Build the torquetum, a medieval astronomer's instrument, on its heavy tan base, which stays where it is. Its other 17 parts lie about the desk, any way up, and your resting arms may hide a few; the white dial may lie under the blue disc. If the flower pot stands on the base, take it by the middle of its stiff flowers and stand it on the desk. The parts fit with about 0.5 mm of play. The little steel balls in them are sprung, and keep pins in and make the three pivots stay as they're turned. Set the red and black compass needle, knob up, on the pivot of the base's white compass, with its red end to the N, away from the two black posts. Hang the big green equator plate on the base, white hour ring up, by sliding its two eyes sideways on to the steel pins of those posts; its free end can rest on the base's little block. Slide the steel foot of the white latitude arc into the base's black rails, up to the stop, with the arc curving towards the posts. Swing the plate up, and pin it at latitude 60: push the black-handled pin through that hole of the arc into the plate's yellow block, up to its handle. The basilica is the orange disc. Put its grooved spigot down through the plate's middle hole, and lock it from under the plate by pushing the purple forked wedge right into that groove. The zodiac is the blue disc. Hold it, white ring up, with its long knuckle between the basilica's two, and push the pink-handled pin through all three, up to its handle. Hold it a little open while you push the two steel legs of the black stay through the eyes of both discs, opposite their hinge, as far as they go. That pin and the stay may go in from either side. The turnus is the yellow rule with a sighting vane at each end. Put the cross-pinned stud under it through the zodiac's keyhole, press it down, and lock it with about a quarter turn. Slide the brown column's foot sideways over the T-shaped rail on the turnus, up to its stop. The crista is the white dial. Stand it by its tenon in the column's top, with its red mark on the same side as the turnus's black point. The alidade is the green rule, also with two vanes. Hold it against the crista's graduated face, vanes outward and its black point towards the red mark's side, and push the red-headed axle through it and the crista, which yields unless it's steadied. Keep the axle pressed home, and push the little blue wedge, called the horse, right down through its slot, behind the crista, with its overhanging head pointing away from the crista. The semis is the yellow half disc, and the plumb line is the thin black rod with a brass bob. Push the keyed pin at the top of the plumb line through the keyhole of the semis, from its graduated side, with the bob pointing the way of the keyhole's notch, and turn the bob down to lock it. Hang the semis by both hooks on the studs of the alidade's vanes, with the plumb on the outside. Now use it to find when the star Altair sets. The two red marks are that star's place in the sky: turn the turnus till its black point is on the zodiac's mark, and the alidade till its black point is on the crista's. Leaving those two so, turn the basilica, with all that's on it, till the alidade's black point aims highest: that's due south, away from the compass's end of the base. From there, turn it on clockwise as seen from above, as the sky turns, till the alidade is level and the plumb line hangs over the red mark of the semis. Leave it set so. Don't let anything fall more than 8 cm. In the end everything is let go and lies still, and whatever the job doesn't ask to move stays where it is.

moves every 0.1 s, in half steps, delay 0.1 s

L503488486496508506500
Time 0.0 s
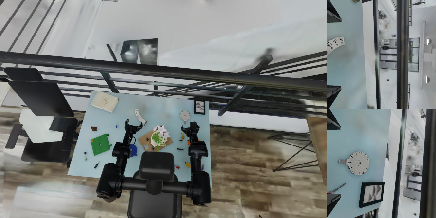C568 R559821343496561579600499506107e560783218 L447818354522528593597498477107e422782220

L507476472491516510500
L519462451482532521500e402470493
L529458439475546532500e377460512
L541456436472558540500
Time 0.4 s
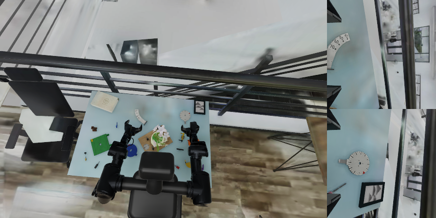C568 R559821343496561579600499506107e560783218 L449814347533541585592504462107e411778220

L551464439469562539500
L558464447471562538500
L561468451472562540500
L575472448472562540500
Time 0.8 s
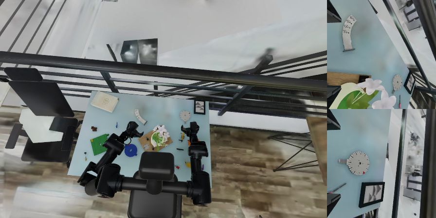C568 R559821343496561579600499506107e560783218 L459810333548570553565512425107e392770237

L583474447472562540500
L570480464480546528500
L546484486492528518500
L545496477490522514500
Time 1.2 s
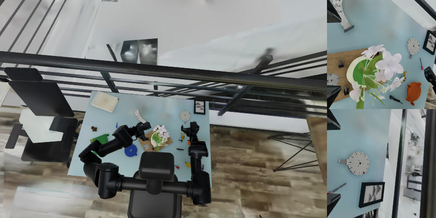C568 R559821343496561579600499506107e560783218 L471807323544587523534508406107e390763265

L555496470488524515500
L559496470490522512500
L555496480494516513500
L544494486497512510500e536448576
